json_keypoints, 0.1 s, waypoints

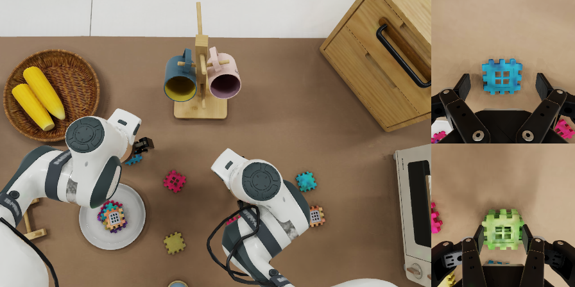R 500 -68 32, 0 3 -100, 100 8 1, 54. L 592 245 26, 1 2 -100, 30 -95 -1, 87. Camera 487 4 911, 15 -1 -99, -2 -100 1
{"right": {"points": [499.3, -72.0, 152.3, 462.8, -70.9, 32.1, 536.8, -65.0, 32.6]}, "left": {"points": [590.7, 242.3, 145.5, 608.1, 193.5, 24.8, 576.0, 295.6, 26.3]}}

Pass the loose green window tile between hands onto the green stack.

{"right": {"points": [501.2, -71.7, 150.8, 470.3, -71.6, 30.8, 532.4, -67.0, 31.0]}, "left": {"points": [591.4, 240.6, 143.4, 607.7, 192.4, 22.1, 575.3, 295.0, 24.7]}}
